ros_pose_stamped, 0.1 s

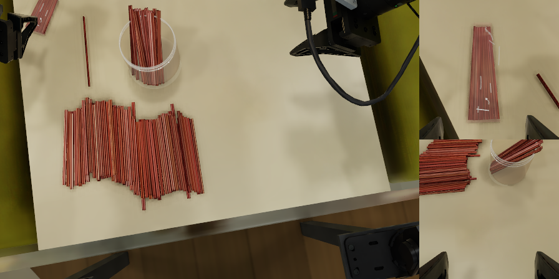R 327 -151 213, 4 64 -77, 100 -8 -2, 65. L 470 258 81, 59 -35 -73, -49 -87 1, 59. Camera 121 -3 729, 15 -2 -99, -16 -99 0
right_pose: {position: {x: 0.3268, y: -0.1511, z: 0.2129}, orientation: {x: -0.695, y: -0.634, z: -0.244, w: 0.236}}
right_gripper: {position: 0.0652}
left_pose: {position: {x: 0.4704, y: 0.2582, z: 0.0813}, orientation: {x: 0.900, y: -0.235, z: 0.353, w: 0.100}}
left_gripper: {position: 0.0589}

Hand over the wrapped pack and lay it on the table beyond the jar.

right_pose: {position: {x: 0.3268, y: -0.1511, z: 0.2128}, orientation: {x: -0.695, y: -0.634, z: -0.244, w: 0.236}}
left_pose: {position: {x: 0.4699, y: 0.2583, z: 0.0935}, orientation: {x: 0.897, y: -0.241, z: 0.358, w: 0.100}}
left_gripper: {position: 0.0600}
